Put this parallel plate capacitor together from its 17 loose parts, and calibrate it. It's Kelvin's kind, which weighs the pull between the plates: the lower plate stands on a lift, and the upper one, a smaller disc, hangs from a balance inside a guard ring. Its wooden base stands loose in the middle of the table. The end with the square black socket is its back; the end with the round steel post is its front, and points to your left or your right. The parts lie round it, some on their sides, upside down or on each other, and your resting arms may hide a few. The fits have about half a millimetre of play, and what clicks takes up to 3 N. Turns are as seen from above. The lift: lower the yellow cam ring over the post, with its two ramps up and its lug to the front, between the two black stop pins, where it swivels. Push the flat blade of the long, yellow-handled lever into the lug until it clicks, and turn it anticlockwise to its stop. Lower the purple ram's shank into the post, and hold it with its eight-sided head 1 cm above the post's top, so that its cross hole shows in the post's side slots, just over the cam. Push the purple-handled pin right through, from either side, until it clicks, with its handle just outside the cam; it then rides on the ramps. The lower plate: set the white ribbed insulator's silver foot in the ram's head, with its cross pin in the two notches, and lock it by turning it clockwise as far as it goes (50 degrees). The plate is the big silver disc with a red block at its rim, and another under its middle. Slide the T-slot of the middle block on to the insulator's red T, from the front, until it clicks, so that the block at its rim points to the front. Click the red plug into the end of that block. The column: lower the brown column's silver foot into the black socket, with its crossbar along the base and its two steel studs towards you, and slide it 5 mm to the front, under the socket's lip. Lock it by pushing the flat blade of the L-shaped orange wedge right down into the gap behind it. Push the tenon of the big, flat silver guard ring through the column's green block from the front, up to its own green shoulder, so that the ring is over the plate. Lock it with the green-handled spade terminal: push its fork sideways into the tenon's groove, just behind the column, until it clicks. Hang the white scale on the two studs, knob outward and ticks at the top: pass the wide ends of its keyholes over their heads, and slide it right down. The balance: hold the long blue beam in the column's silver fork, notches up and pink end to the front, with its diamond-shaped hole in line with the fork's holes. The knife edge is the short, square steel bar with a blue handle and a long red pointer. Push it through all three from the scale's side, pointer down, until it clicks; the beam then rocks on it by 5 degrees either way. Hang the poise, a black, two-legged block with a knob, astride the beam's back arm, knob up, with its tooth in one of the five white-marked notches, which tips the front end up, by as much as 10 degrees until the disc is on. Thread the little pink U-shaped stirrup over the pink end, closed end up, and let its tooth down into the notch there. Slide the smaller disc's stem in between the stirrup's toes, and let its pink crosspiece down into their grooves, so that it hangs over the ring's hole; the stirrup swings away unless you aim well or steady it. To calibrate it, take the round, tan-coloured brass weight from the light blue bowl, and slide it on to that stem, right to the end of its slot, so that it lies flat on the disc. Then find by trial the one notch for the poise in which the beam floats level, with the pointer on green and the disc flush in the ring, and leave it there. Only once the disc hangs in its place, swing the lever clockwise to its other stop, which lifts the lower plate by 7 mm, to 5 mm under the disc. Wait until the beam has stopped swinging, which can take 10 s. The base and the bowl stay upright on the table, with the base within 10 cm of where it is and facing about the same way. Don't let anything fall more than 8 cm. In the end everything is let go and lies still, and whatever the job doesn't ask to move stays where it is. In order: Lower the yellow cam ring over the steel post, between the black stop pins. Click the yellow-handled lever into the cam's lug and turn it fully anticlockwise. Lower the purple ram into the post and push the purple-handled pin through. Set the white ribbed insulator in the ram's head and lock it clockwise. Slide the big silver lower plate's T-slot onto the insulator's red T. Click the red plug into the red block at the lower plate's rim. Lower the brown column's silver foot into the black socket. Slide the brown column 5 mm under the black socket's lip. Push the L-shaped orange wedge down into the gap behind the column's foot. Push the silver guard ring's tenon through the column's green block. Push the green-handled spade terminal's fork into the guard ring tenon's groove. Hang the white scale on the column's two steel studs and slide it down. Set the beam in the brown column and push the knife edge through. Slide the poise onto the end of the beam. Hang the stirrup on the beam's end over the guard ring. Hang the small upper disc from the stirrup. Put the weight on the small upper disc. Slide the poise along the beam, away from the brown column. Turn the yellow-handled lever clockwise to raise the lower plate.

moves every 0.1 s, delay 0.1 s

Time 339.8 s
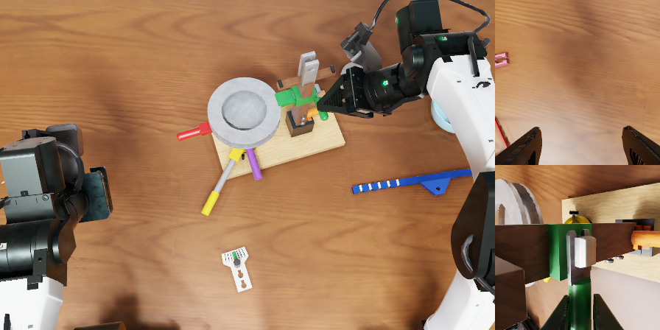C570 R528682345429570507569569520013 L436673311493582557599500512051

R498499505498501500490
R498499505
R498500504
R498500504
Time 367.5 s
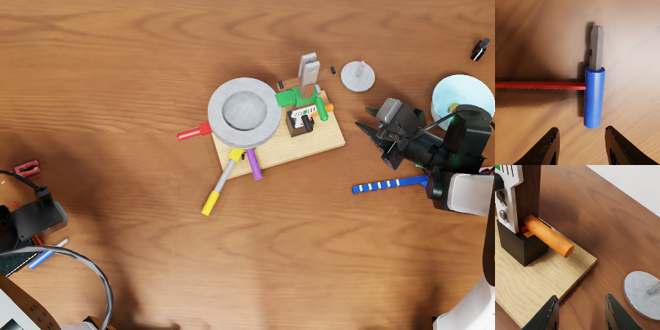C570 R549701349430533564558475577027 L401712289502600497562496421029

L508518494499500497500
L508516494499500497500
L508515495499500497500
L508514495499500497500
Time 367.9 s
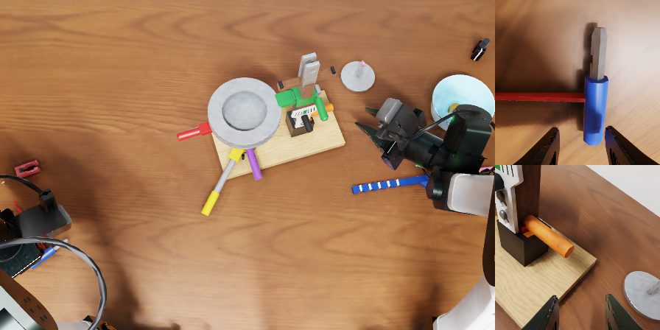C570 R549701349430533564558475577027 L401716289503600496562495421029

L508513495499500497500
L508511495500500497500
L508509495
L508507495
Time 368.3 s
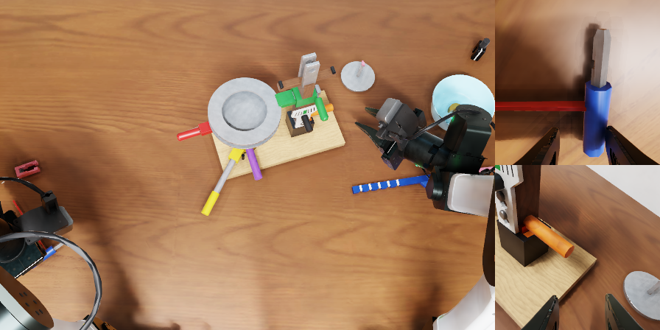C570 R549701349430533564558475577027 L401717288503600496562495421029

L509507496
L509507496
L507505497
L504502500
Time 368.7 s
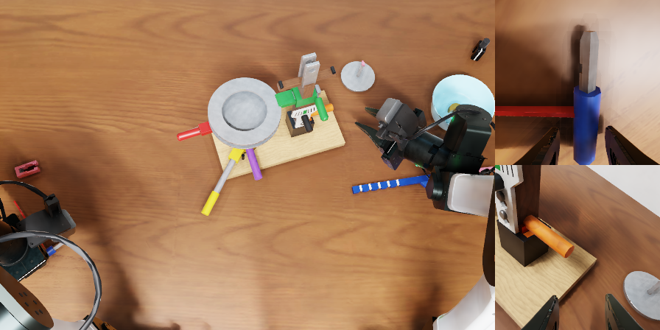C570 R549701349430533564558475577027 L403719287505600495561493421029

L502501501
hold
hold
hold
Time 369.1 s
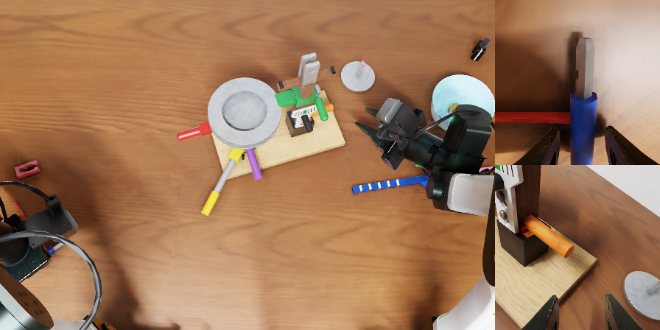C570 R549701349430533564558475577027 L403719288505600496561493421029

hold
hold
L500500499499500500472
L500500500499500500472
L500500500500500500487
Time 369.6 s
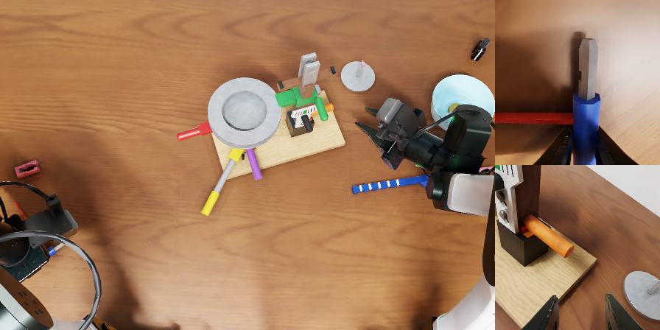C570 R549701349430533564558475577027 L404719288506600496561493421014

L500500499499500500487
L500500499499500500487
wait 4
L499498499
L500497499
L499492499500499500490
L499487499
L501480506
L501475513502498502490
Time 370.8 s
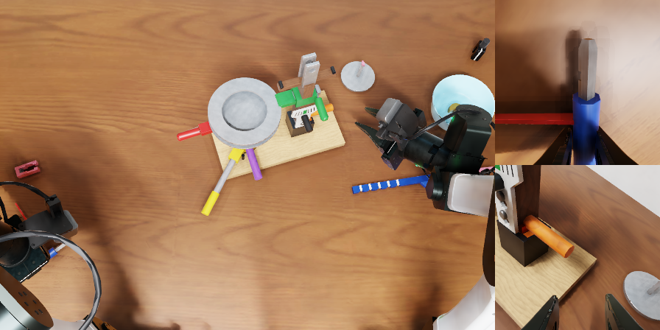C570 R549701349430533564558475577027 L405717286509599492561488422014

L503471529504498505490
L507469543506498507490
L517472557506498507490
L526476563505497506490
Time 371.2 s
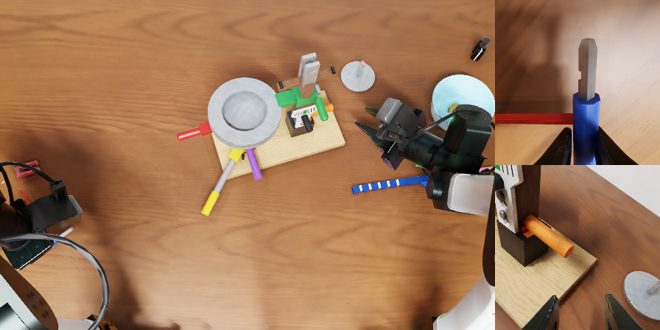C570 R549701349430533564558475577027 L409711296506600494559492420014

L535484563504497505490
L541491558503496504490
L541495547502495503490
L538497541502495502490
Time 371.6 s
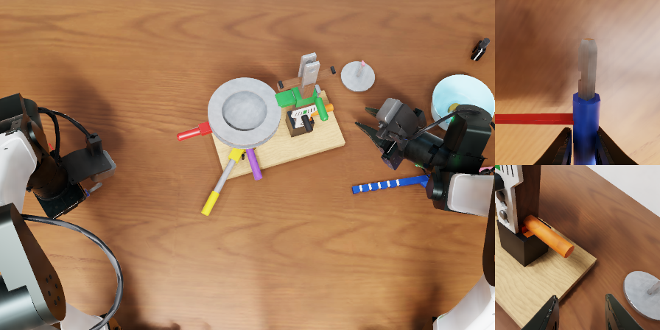C570 R549701349430533564558475577027 L423709316502600496556496417014

L532498532501495501490
L529498527502495500490
L527497523502496500490
L528497522502496499490
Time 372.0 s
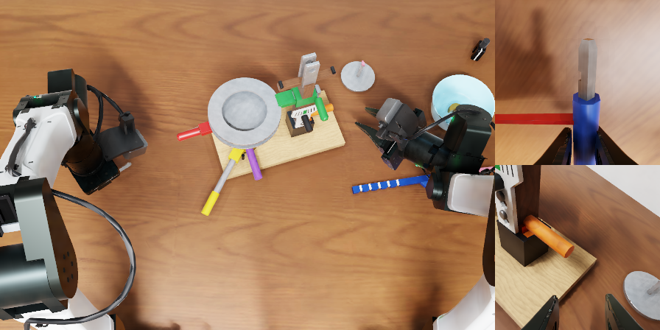C570 R549701349430533564558475577027 L434711324501600495557495418014

L526499520502497499490
L524500517502497498490
L519503513503498498490
L515505512503498498490
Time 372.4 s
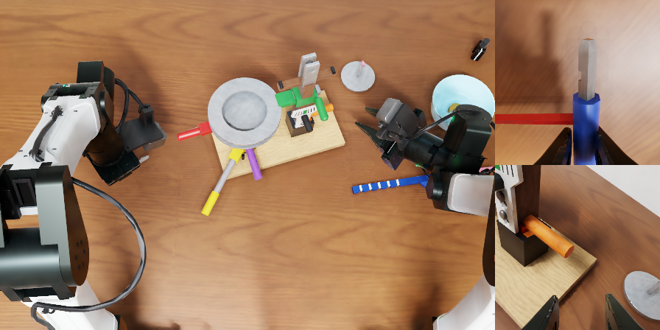C570 R549701349430533564558475577027 L440713327502600494558494418014

L510506510503499498490
L507507506
L506505504
L506504502
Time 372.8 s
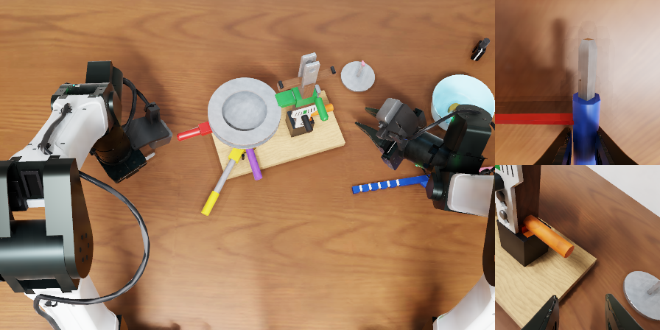C570 R549701349430533564558475577027 L441716329502600496558496418014

L506503500
L506502499
L506501499
L506500500
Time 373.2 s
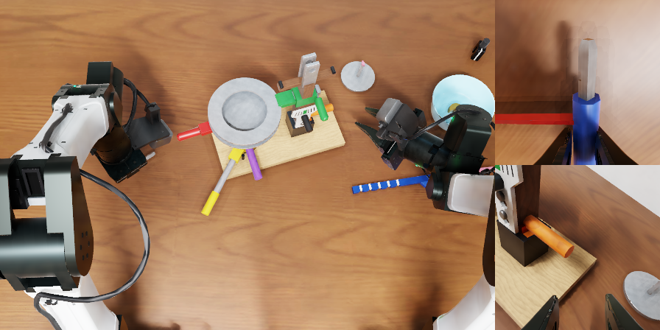C570 R549701349430533564558475577027 L441716329502600496558496419014

L506500500
L506500500
L505500500
L503499500
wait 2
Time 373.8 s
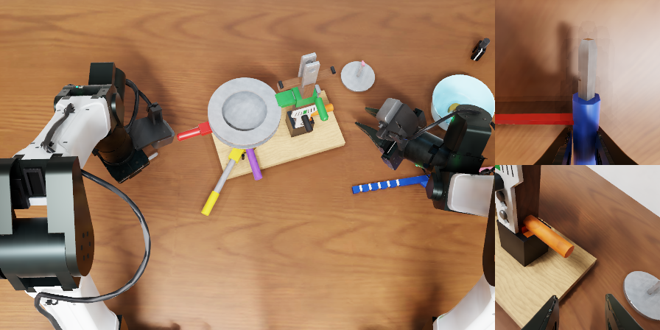C570 R549701349430533564558475577027 L442717329503600496558495419014

hold
hold
L500502500
L500505500
L500504500
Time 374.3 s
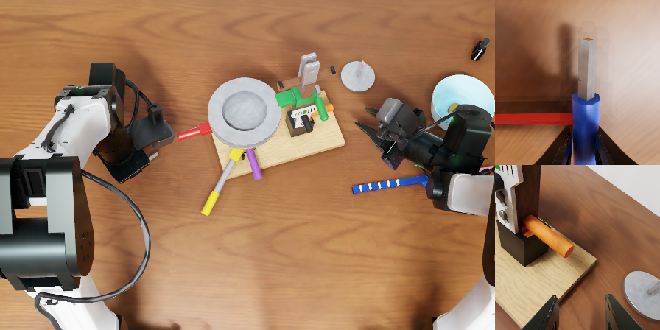C570 R549701349430533564558475577027 L442717329503600497558495419014

L500505500
L500507500
L500507499
L500506497
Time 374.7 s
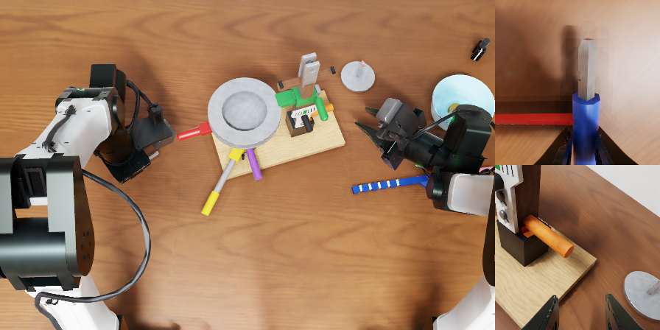C570 R549701349430533564558475577027 L443718330503600498558496419014

L500504498
L499503499
L499503499
L499503499
L499502499
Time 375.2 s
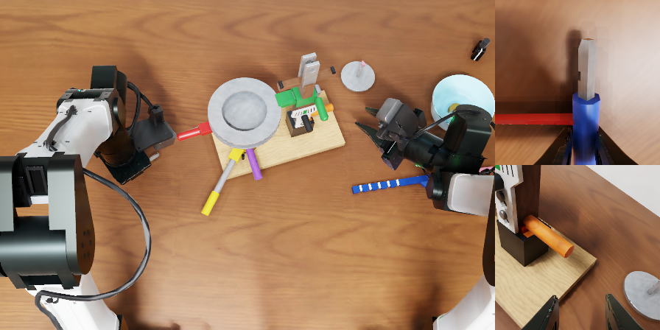C570 R549701349430533564558475577027 L443719329503600497558495419014

hold
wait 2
L499500500500500501514
L499500500500500501513
L500500500500500501510
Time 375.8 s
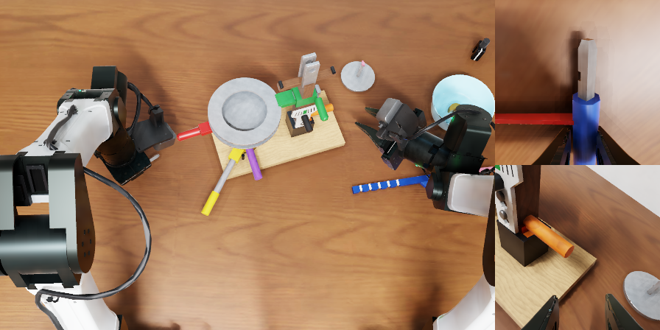C570 R549701349430533564558475577027 L443719329503600497558495419025

hold
hold
hold
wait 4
L499498500
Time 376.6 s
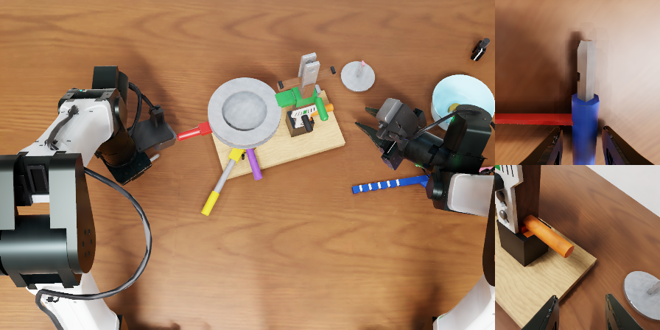C570 R549701349430533564558475577027 L443719329503600497558496419025

L500496500
L499490500500500499500
L498485501
L499478503502500496500
L500471508505500493500
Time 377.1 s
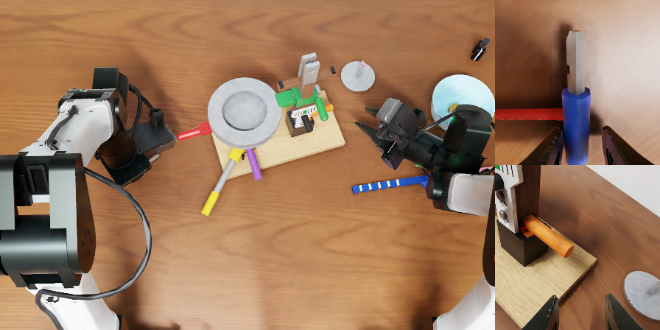C570 R549701349430533564558475577027 L443718327503600492558492419025

L501467511508500485500
L500463512512500477500
L499463510517500468508
L501464507521501461508
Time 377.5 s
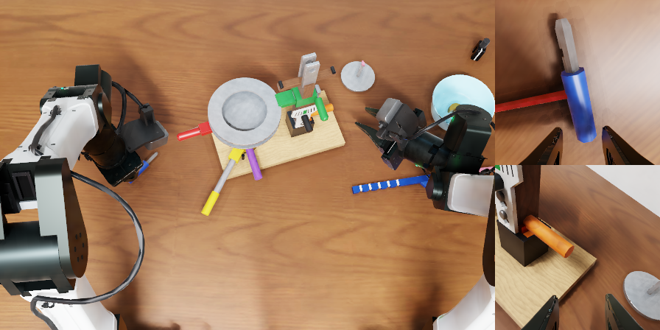C570 R549701349430533564558475577027 L441713327519598497560486421029

L503468503527503457509
L505471503532504457505
L503476503537504461507
L499478504541503465505
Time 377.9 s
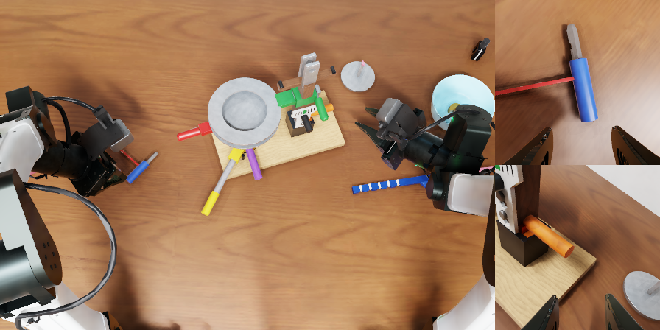C570 R549701349430533564558475577027 L438711326555581519557481420039

L496484500538500473500
L494490496534498478500
L497497492523497483500
L497500491514497487500
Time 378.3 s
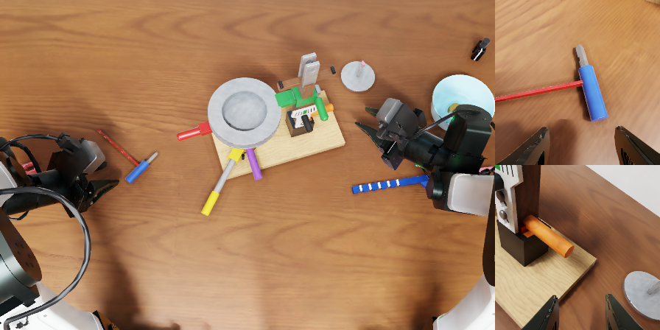C570 R549701349430533564558475577027 L434713324569557544558493419041

L499495496510498492500
L498492501509499495500
L499490502507500497500
L498491502506499497500
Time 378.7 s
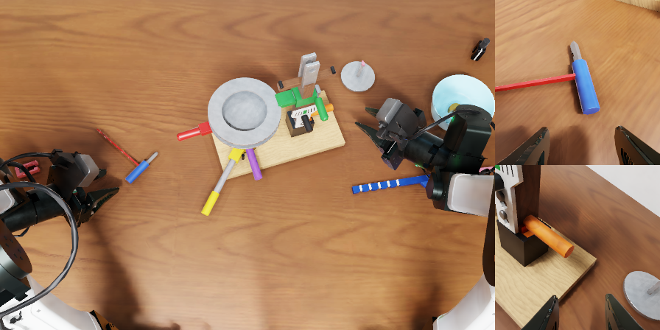C570 R549701349430533564558475577027 L435713323571553546558493419041

L498492502506499498500
L498492502505499497500
L499493502504500498500
L499494502503500499500
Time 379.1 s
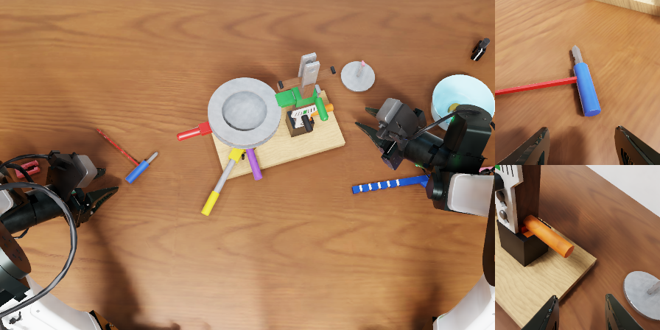C570 R549701349430533564558475577027 L434712323571551549559495419041

L499496502
L499497502
L499498501
L499499501
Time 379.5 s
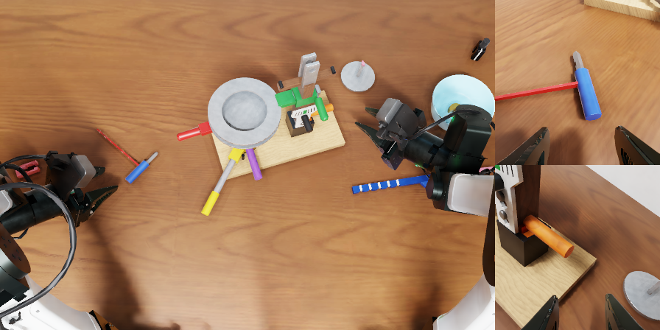C570 R549701349430533564558475577027 L434712323572549549558496419041

L498499501
L499499501
L499499501
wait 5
L505502503497495498495
L511506505493491495495
L519511504489487493500
L526515502487486491500
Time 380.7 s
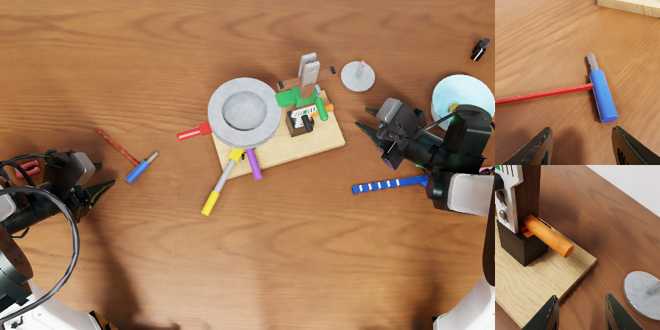C570 R549701349430533564558475577027 L434712327567549556564501423038

L525516501488487492500
L522517500488487493500
L519516499489489494500
L517515498490491495500
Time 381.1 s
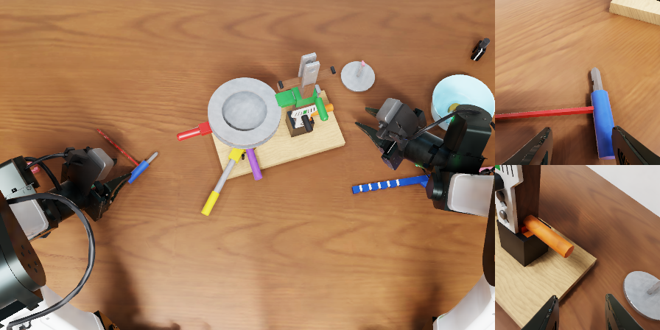C570 R549701349430533564558475577027 L441715330562548562571499430037

L513512497493494497500
L511511496494496498500
L508511495495497499500
L507510495495498499500
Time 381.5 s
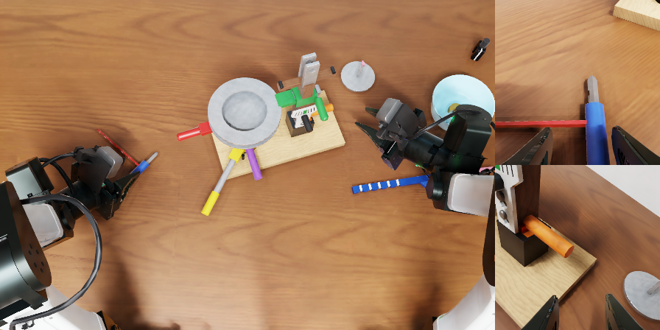C570 R549701349430533564558475577027 L443716330560547564574498433037

L506510494495499499500
L505509494495499499500
L505509494495499499500
L505509494495500499500
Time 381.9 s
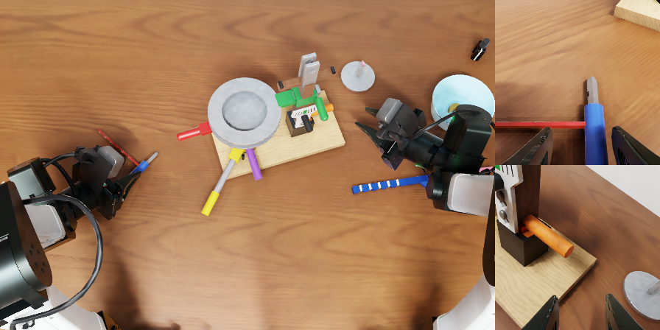C570 R549701349430533564558475577027 L444716330560548564574497433037

L504508496496500499500
L502506497
L502506497
L502505497
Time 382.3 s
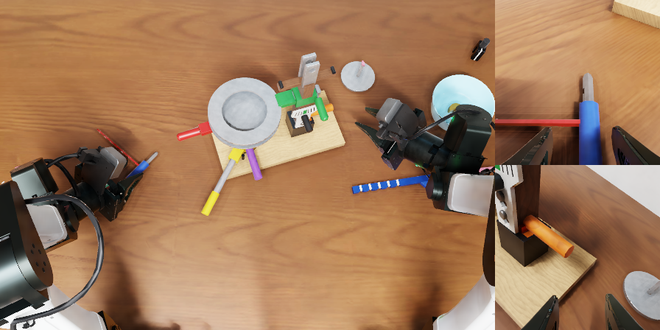C570 R549701349430533564558475577027 L444717329560549563574495433037

L501503498
L501501499
hold
hold
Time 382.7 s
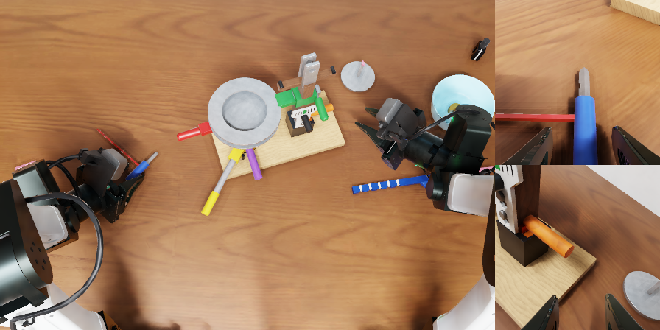C570 R549701349430533564558475577027 L445718329560550562574494433037

hold
L500500500501500500463
L500500500501500500463
L500500500501500500487
L500500500500500500487
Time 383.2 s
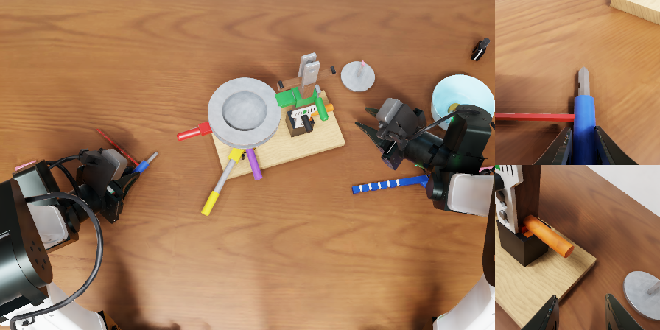C570 R549701349430533564558475577027 L445718329560550563574494433014

L500500500500500500487
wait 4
R507502504500503495500 L500498500
R514504508500507489500 L499496500
R521505512498510480505 L499491501
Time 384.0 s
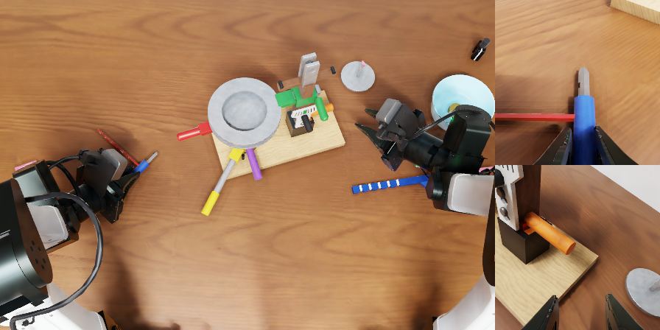C570 R550705348433540563560478577028 L445718329560550563574494433014

R527500517499511472505 L498486502500499501490
R528495515498506464505 L494478505499495503490
R527497509495502460500 L490473507497492504490
R520497499494494459500 L484462509492482508490
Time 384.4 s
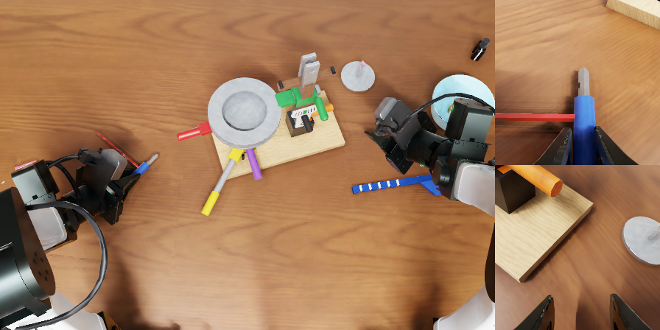C570 R558710346453569555557475579034 L445714327557555561577488438014

R515497492492487460500 L480455511487474510490
R511494485491481461505 L473440508486462513490
R509491483492477463505 L468432502485453514490
R508487478491472465505 L467425490488451514490
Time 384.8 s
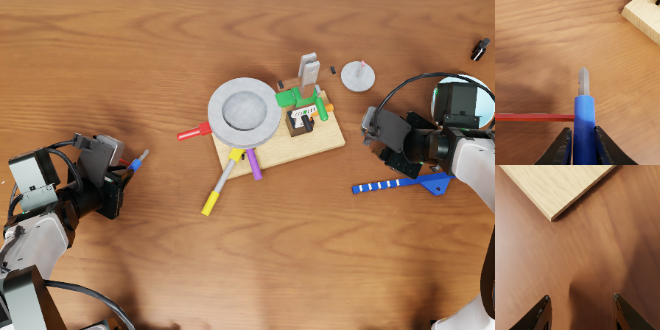C570 R560713335472592529531480593039 L443699323532574559593486466014

R508485474489469467500 L465422483491451514490
R509482474489468471500 L469430477495458513490
R508482475490469475500 L473438476498465512490
R506484483493476482500 L480452481501477509490
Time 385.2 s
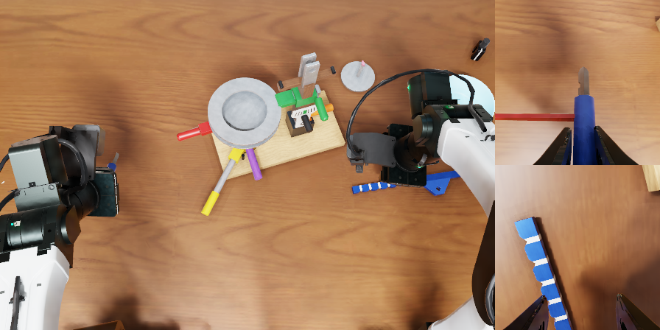C570 R561710323491600503498497600040 L439681312504584554600495502014

R503485489495482488500 L486461488504486507490
R502488498499489493500 L490472496505492505490
R501491503502493496500 L493479500505495504490
R500493504502495497500 L494482502505496504490
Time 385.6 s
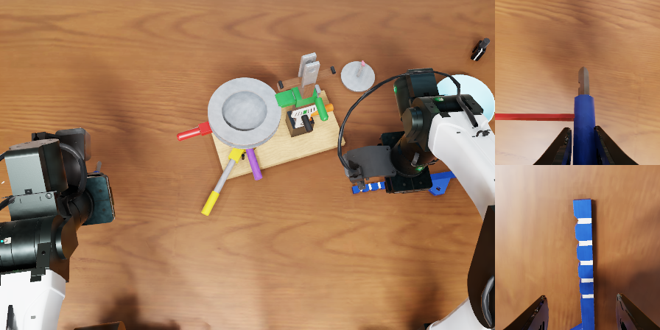C570 R562708320497600498489501599040 L438677310498584554600497509014

R499493504502496498500 L494483502505497503490
R499493504502496498500 L494483503505497503490
R498493504502497498500 L494483503505498503490
R499494503502497499500 L495486502504498503490
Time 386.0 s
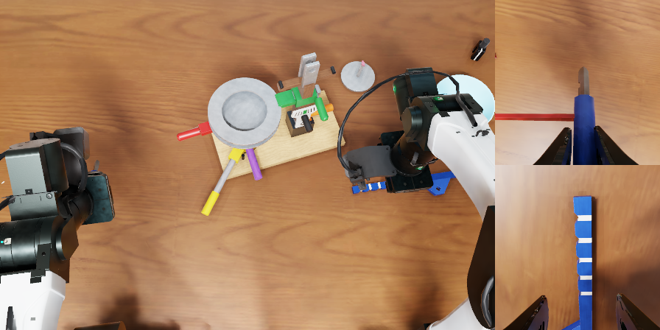C570 R562707321499600499486501599040 L438675310496583555599498510014

R500496502 L497492501502499502490
R500497501 L498497500
R500497501
R500497501
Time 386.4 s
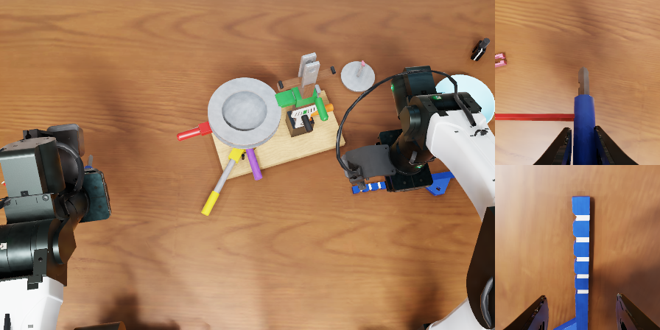C570 R562707321499600499485500599040 L437673311494582557599500511014

R500497501
hold
hold
hold
